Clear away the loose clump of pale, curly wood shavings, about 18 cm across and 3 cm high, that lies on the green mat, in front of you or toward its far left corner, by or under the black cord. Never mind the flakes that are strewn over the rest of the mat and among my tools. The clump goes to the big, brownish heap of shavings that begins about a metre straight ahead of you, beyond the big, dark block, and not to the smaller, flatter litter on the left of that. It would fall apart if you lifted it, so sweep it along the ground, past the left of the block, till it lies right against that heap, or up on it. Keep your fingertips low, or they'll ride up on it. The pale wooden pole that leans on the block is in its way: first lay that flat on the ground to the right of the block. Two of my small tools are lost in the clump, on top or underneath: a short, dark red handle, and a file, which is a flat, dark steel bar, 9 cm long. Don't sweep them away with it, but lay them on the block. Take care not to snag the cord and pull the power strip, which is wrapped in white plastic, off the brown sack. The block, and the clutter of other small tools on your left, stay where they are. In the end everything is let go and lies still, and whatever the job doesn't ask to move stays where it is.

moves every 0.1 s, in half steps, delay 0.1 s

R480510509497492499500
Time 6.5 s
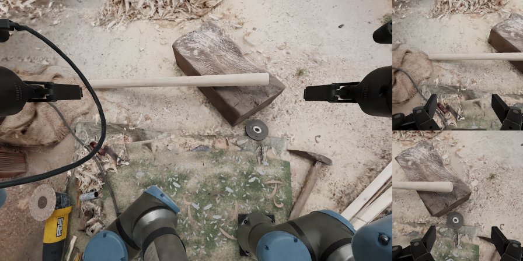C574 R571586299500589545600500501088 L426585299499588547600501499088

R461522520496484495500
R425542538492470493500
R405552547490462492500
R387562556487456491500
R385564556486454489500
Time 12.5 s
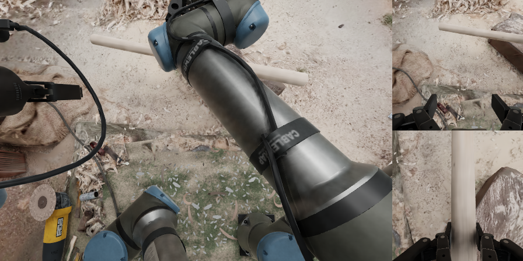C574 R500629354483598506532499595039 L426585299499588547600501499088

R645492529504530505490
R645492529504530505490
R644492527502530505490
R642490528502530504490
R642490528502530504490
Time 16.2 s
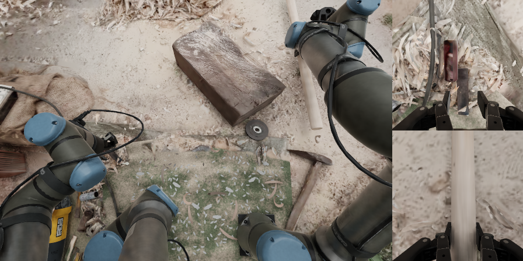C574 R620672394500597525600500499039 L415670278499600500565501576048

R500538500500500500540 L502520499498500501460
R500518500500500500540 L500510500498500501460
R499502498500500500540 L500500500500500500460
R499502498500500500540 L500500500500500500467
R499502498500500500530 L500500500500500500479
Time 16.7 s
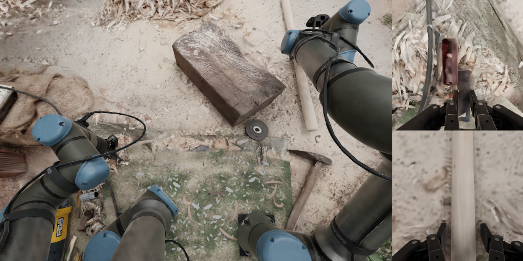C574 R620678395500597525600500499065 L415674278498600499565502576022

R500500500500500500517 L500500500500500500479
R499464494 L505472506500500500479
R500426491 L509442511
R499380478 L511416515
R500364471 L509414511
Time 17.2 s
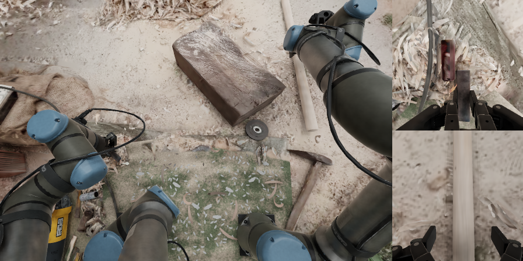C574 R620670393500597525600500499088 L416667279499600499565502576022

R501364445 L506444508
R502376427 L502474504
R502402422
R501422434
R502460462
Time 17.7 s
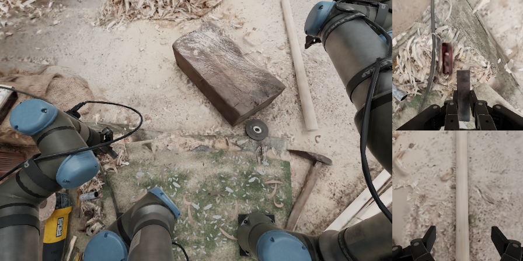C574 R620644380501597525600500499088 L417659280498600499565502576022

R502482484
hold
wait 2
L520472515
L540444530
L568416553
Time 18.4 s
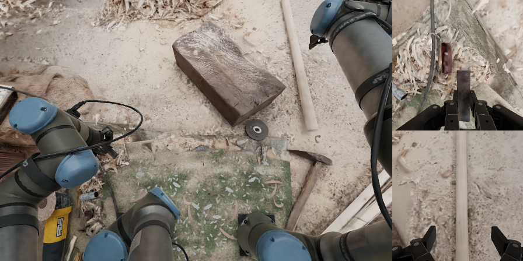C574 R620640377500597525600500499088 L419656282498600499565502576021

L578410561
L594416572499504498490
L600428575
L609448580499508498490
L612460583502508499490
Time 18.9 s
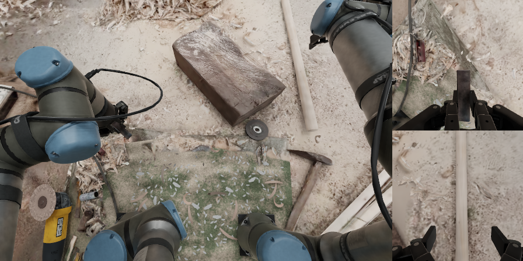C574 R620640377500597525600500499088 L438638297499600498566502575021

L615476584502510499490
L616482586500510500490
L617488588500510500490
L618488587500510500490
L618490585500510500490
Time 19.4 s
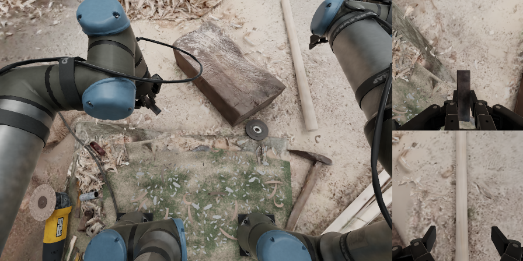C574 R620640377500597525600500499088 L464632316499600499572501570021

L618488585499510498490
L618488585499510498490
L618488585499510498490
L618490585500510500490
L618490585500510500490
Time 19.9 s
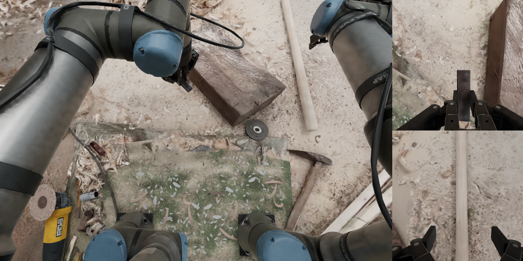C574 R620640377500597525600500499088 L490629336500600499577501564021

L618494587500510500490
L618496587500510500490
L610522588499508498490
L604540589499506498490
L576564575
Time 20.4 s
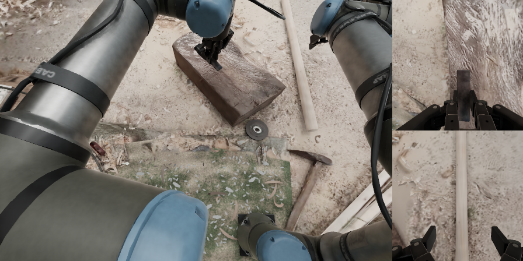C574 R620640377500597525600500499088 L516629356500600500581500558021

L556568560
L526566532
L516558517
L505536502
L504520498
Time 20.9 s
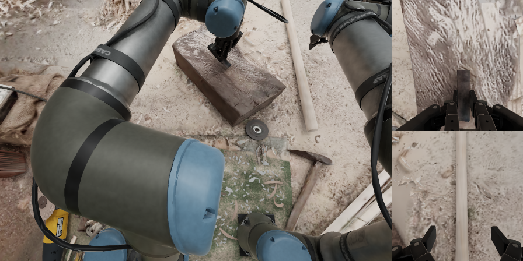C574 R620640377500597525600500499088 L525641366500600500582500557021

L501504497
L501504497
hold
hold
hold
L502502499500500500529
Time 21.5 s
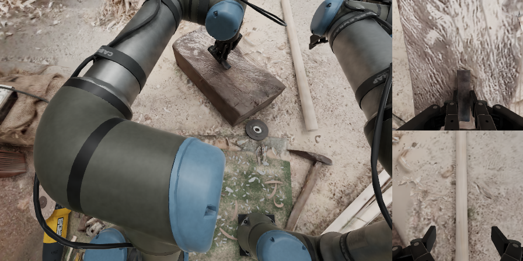C574 R620640377500597525600500499088 L525643366500600500582500557021

L502502499500500500529
L500500500500500500529
L500500500500500500521
L491462489500500500509
L481424478
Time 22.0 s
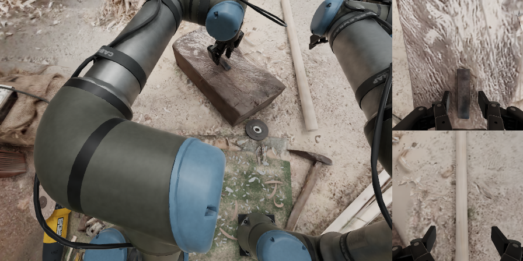C574 R620640377500597525600500499088 L525643365500600499582500557050

L446400454500500500485
L421404441503500501485
L389444425500500500485
L379478421
L369506419
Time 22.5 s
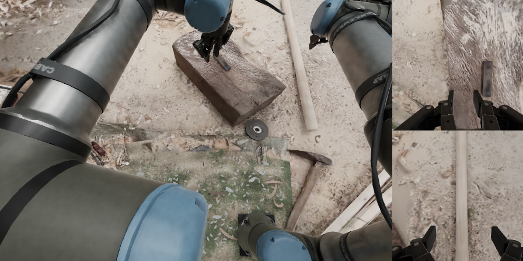C574 R620640377500597525600500499088 L510626353500600499582500557035

L371508420
L371510420
L370512421
L370510421
L370510421
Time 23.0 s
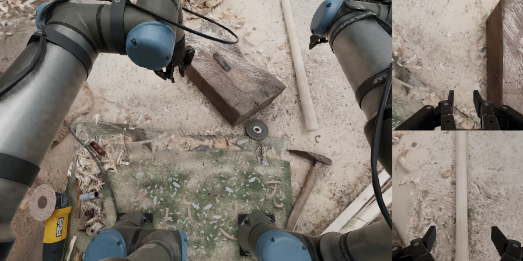C574 R620640377500597525600500499088 L481629335500600499582500557035

L370510421
L370512421
L370512421
L371512420
L370512421
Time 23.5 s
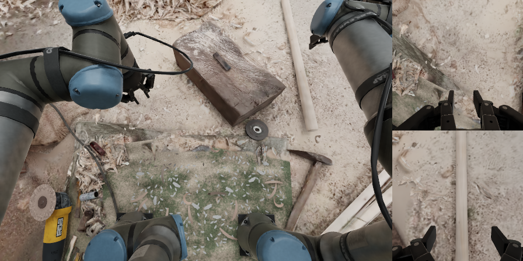C574 R620640377500597525600500499088 L451632317500600499582500557035

L370512421
L372520422503498501500
L374528421503496501500
L379548423501490502500
L385562425500484500500
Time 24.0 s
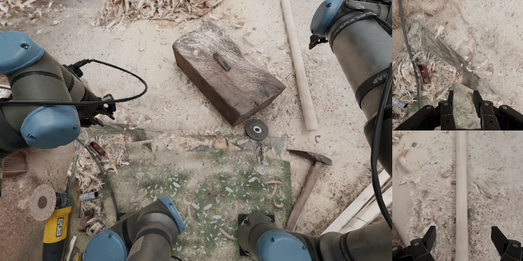C574 R620640377500597525600500499088 L423637299500600500581500559035

L401588431500476500500
L412602437500472500500
L436598452500474500500
L450584463500476500500
L476546480500486500500
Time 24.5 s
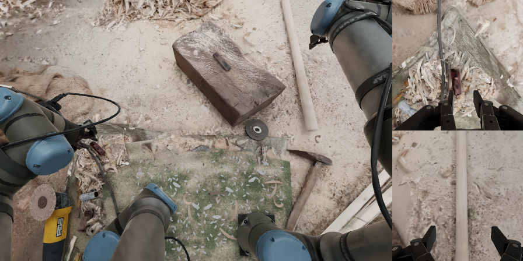C574 R620640377500597525600500499088 L403656285500600500569500572035

L490520492500494500500
hold
hold
hold
L500528500500498500500
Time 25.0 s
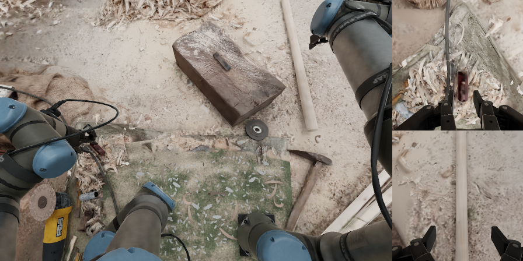C574 R620640377500597525600500499088 L401661283500600500566500575035

L501558502500496500500
L503572501
L503560501
L502532499500500500465
L502514499500500500465
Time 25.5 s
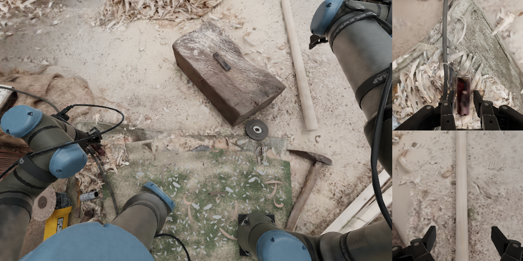C574 R620640377500597525600500499088 L401672283500600500565500576035

L500500500500500500465
L502502499500500500478
L502480499500500500478
L503460501500500500478
L505432506
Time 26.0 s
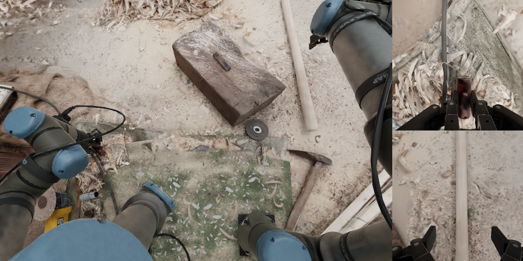C574 R620640377500597525600500499088 L401671283500600500565500576022

L509424511
L510426513
L510436513
L506464508
L502484504
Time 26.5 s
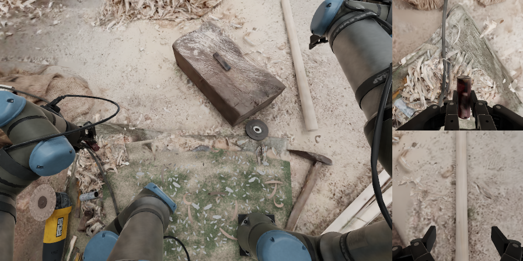C574 R620640377500597525600500499088 L403656285500600500565500576022

hold
hold
L521472521
L543444542
L571418569
L582416579
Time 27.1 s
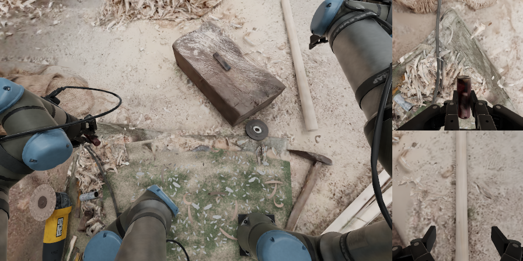C574 R620640377500597525600500499088 L408649290500600500565500576022

L597426592500504500490
L600438595500506500490
L606460599500508500490
L607470601500508500490
L612482601500510500490
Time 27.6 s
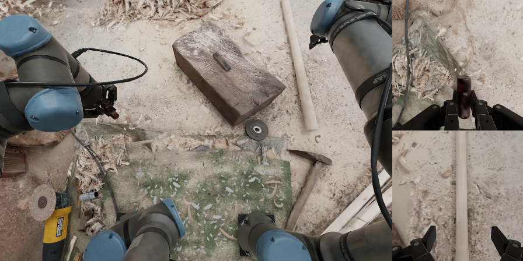C574 R620640377500597525600500499088 L430635311500600500567500574022

L611484604500510500490
L611488604500510500490
L611488604498510501490
L612486601498510501490
L612488603500510500490
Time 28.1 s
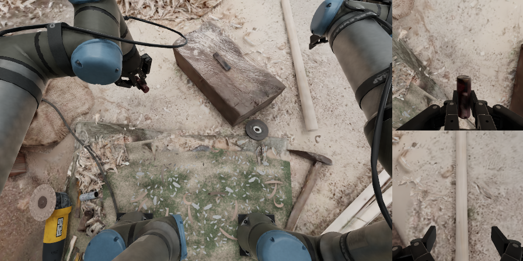C574 R620640377500597525600500499088 L455631334500600500573500568022

L611488604500510500490
L611488604500510500490
L611486604500510500490
L610488602500510500490
L611492604500510500490
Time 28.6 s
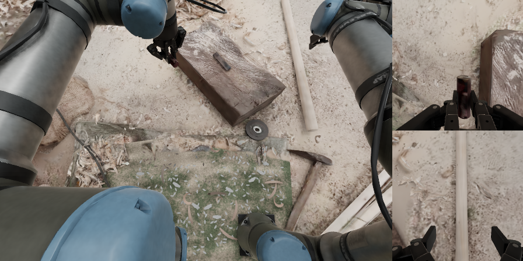C574 R620640377500597525600500499088 L480628358500600500578500562022

L611494604500510500490
L606516603500508500490
L601534601500506500490
L578562585
L559570568
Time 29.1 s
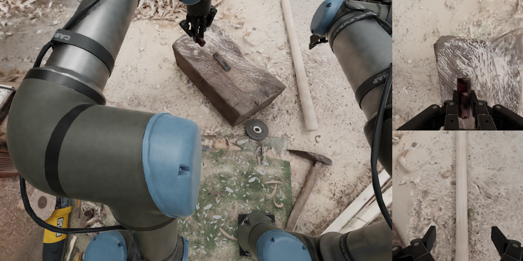C574 R620640377500597525600500499088 L504631381500600500582500557022

L530570537
L515560519
L502536504
L500516500
hold
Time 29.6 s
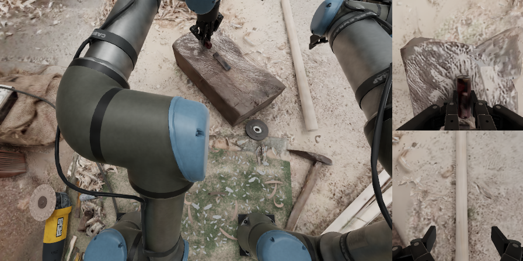C574 R620640377500597525600500499088 L509643388500600500582500557022

hold
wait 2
L500502500498500501533
L500502500498500501533
L501500502500500500533
L500500500500500500526
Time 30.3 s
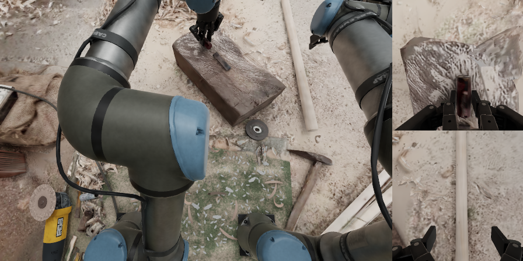C574 R620640377500597525600500499088 L509643388500600500582501557035

L492462488500500500514
L483424477
L454400453502500499460
L433406434502500499460
L407442411500500500460
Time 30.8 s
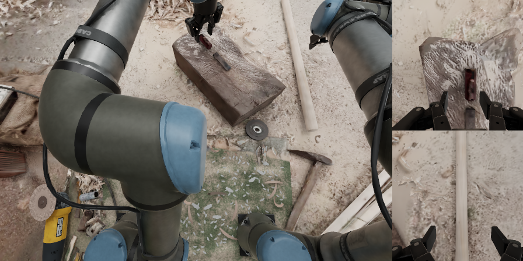C574 R620640377500597525600500499088 L505632382500600500582500557048

L400478405500500500460
L391508400500500500475
L392510402502500499485
L392512402500500500494
L392512402
